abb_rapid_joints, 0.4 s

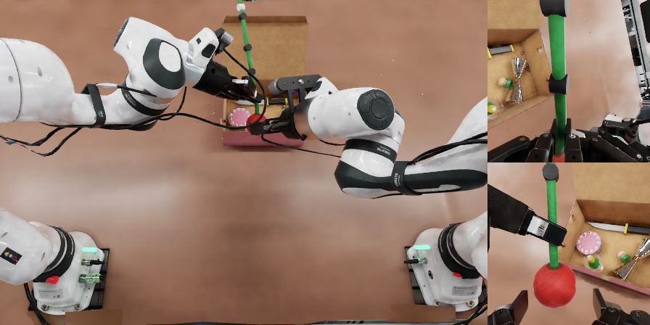R joints 41 -8 17 -149 -14 178 57, 290 -28 243, 36 48 -80, 35 -86 -36, 78. L joints -29 1 -22 -130 -77 150 29, 355 -4 270, -1 -76 -65, -29 -62 73, 12. Camera -121 20 1020, 37 1 -93, -1 -100 -1
T_ROB_R: MoveAbsJ [40.9,-7.9,17.2,-148.7,-13.8,177.6,56.8], vmax, fine, tool0;
T_ROB_R: g_MoveTo 77.8;
T_ROB_L: MoveAbsJ [-29.2,1.5,-22.5,-129.8,-76.8,150.1,28.8], vmax, fine, tool0;
T_ROB_L: g_MoveTo 11.6;

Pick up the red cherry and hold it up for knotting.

T_ROB_R: MoveAbsJ [36.2,-2.3,20.7,-145.0,-20.8,179.5,63.1], vmax, fine, tool0;
T_ROB_L: MoveAbsJ [-29.1,1.0,-22.5,-130.1,-76.9,149.8,28.8], vmax, fine, tool0;
T_ROB_L: g_MoveTo 0.1;
